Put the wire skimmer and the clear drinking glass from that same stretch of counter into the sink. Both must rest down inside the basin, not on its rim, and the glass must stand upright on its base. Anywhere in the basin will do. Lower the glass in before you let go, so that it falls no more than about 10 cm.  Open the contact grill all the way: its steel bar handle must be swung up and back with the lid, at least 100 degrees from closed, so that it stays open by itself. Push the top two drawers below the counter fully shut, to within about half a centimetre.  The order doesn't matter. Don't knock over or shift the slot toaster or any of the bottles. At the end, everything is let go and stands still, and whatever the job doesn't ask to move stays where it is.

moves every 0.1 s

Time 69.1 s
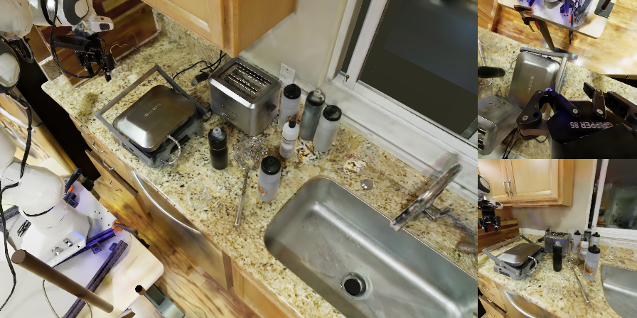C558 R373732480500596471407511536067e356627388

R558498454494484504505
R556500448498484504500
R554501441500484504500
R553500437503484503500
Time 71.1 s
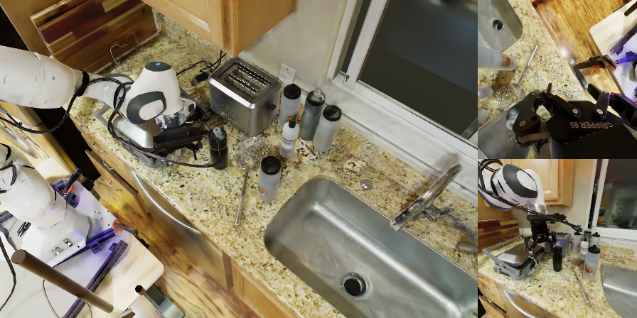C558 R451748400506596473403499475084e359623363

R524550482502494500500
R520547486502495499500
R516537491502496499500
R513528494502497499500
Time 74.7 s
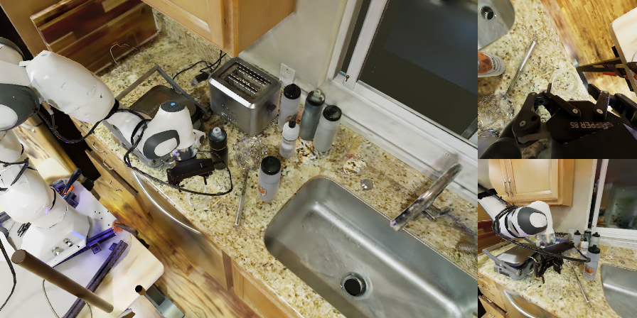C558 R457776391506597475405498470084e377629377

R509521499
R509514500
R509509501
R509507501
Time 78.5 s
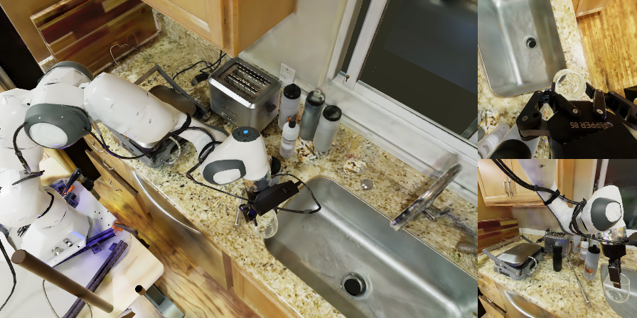C558 R518764358518595474416501446069e404644376

R581504474504478500490
R578510476504478501490
R574515478504479501490
R563525483504481502490
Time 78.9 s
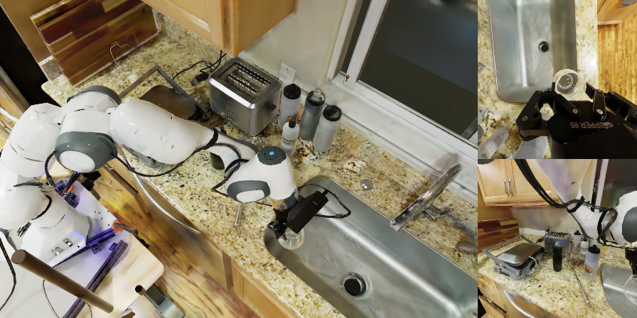C558 R541768348524595481429503429069e417658368

R554534487504482503490
R541545493504484503490e532561472
R532553497504485503490
R522559500504487503490
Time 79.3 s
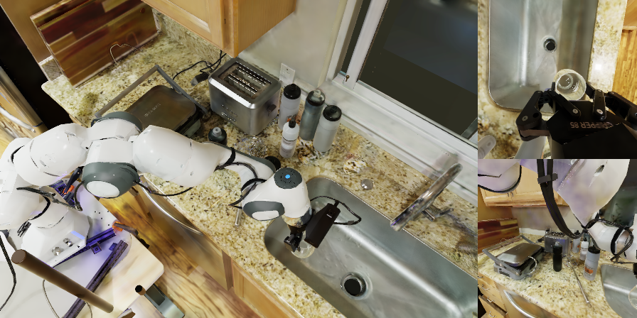C558 R550784345524596487440504420069e426674361

R516560500503488502490
R513560501502489501490
R513559502502490500490
R513558502502490499490
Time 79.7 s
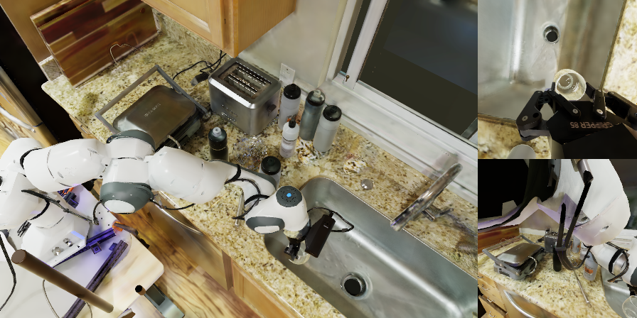C558 R550805346521597490446503416069e431689359

R513558502502490499490e507562482
R513551500502491498490e504560481
R514545498502492498490
R515535495502494497490
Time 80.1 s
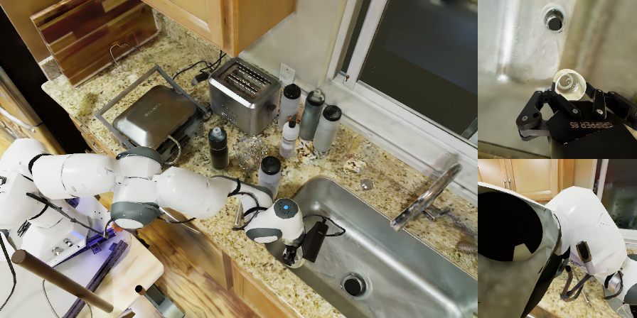C558 R549824348520598493452503412069e432704356

R515527496501494497490
R515521498501494497490
R514519499501495497490
R513517498501495498490
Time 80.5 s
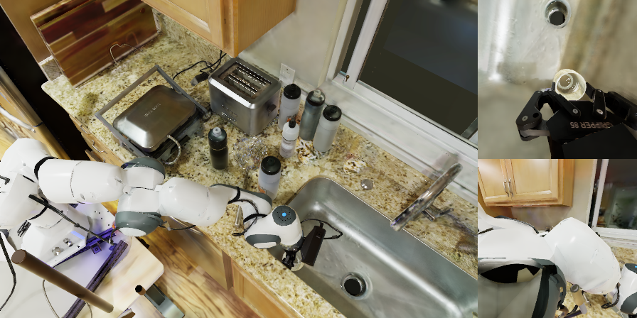C558 R550833348522597494455504411069e431716355

R511517497501495498490
R510513497501496499490
R508510497501496499490
R508502496500497500490
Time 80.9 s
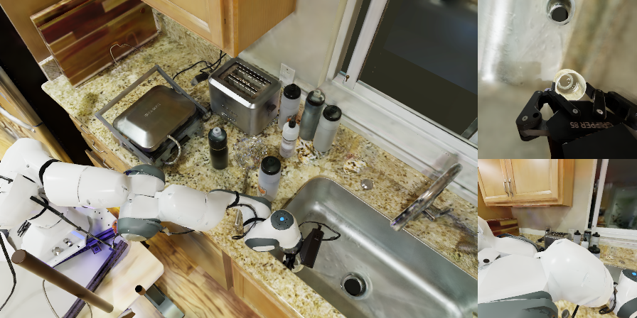C558 R551840348524597494457505410069e429725356

R507496496
R504495497
R503495498
R502495498501498502515
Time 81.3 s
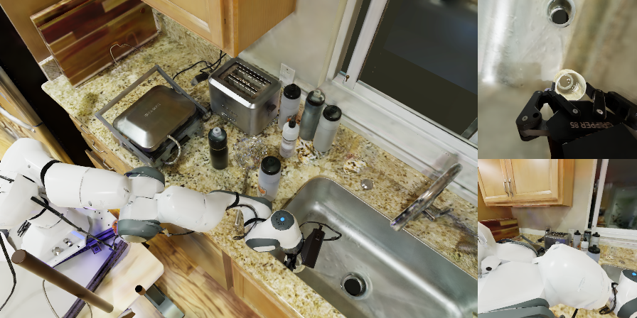C558 R552840348525597494458505410069e428728356

R501495498501498502515
R502495497501498501515e498503494
R502496497501499500511
R500498496
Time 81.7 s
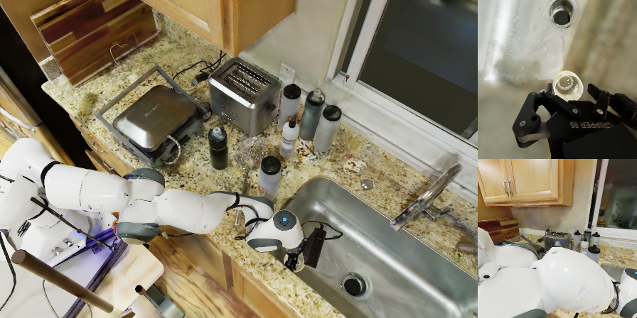C558 R553838348524597495459505409084e428730355

R499501497
R498502502
R498502504
R498501504
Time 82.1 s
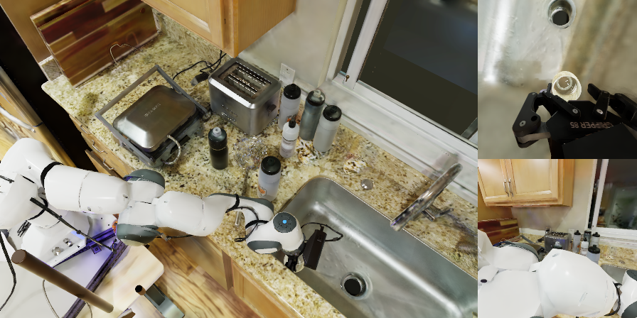C558 R553839347524597496459506409084e428730355

R499500502
Re500499500
hold
hold
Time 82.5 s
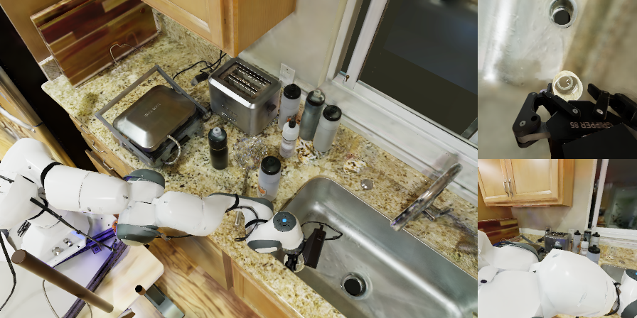C558 R553839348524597496460506408084e428730355

hold
hold
hold
hold
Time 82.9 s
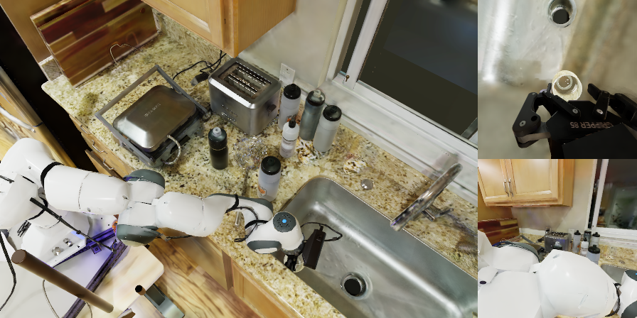C558 R552839348524597496459506409084e428730354

hold
R501498501
hold
hold
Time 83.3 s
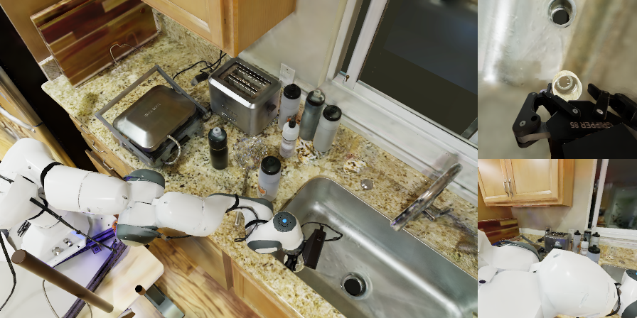C558 R553839348524597496459506409084e428729354

hold
hold
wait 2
R500494499
R501487499
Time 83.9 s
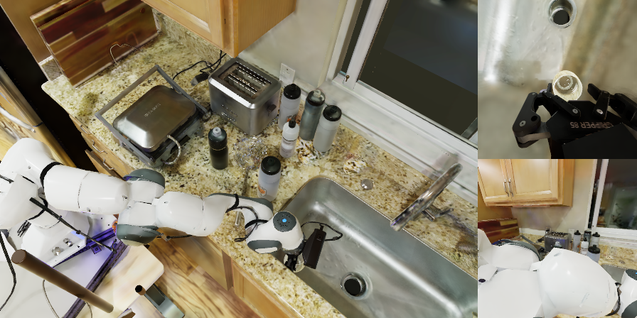C558 R553838348524597496459506409084e428728354

R501475498500502501500
R500466497500503501500
R499456497500504501500
R497451496499504502500
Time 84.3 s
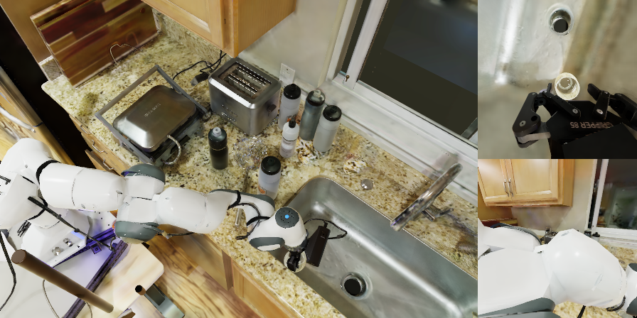C558 R555831348525597496457507410084e430720353

R494442495500506503500
R492434493500508504500
R489427492500509505500
R486423491500510506500
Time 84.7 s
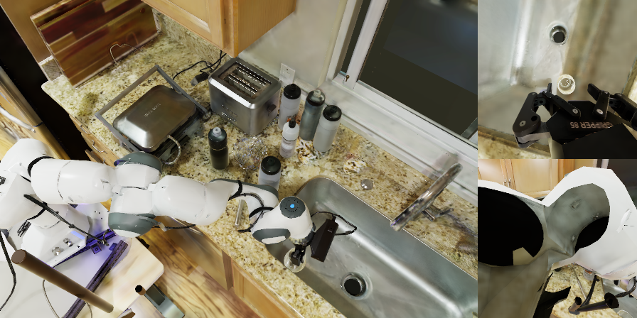C558 R557809347525597494450508413084e431700351

R482422492501512507500e490431493
R480423493502513507500e487435493
R473430497505515506500
R468437499506517506500
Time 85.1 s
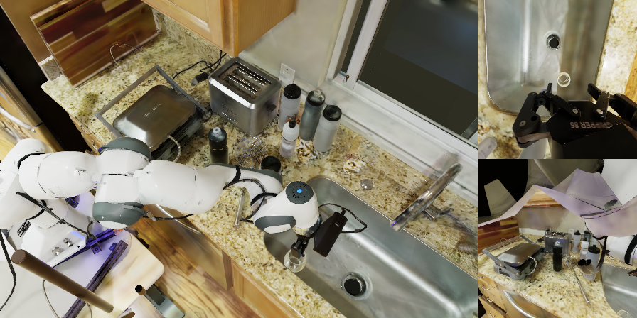C558 R554786345521598494439508421084e428682349

R457448504510520505489
R450456509513522504489
R442467512515523503484
R440473512515524502493
